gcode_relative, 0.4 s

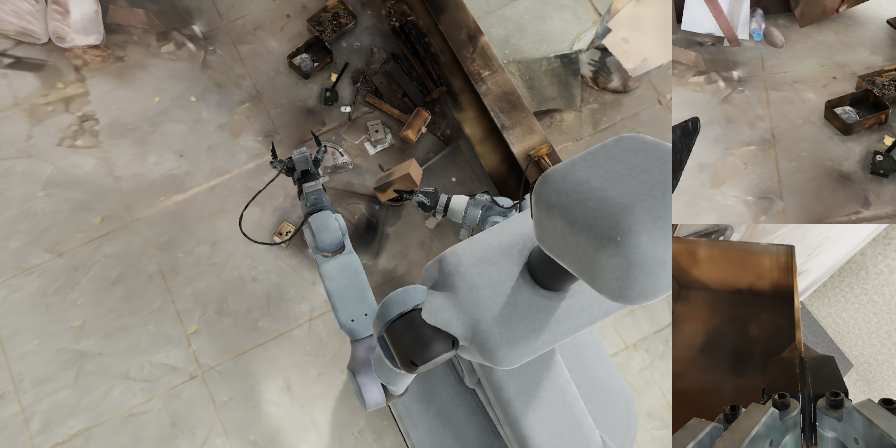R 327 2 180, 71 67 -23, -44 67 59, 2. L 539 222 364, 96 -12 -26, -13 -99 -3, 101. Camera 63 314 1439, 20 -8 -98, -44 -90 -1

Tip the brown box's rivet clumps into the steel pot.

T1 G91 G1 X-0.4 Y31.2 Z6.6 A9.7 B25.0 C-8.5 S0.0
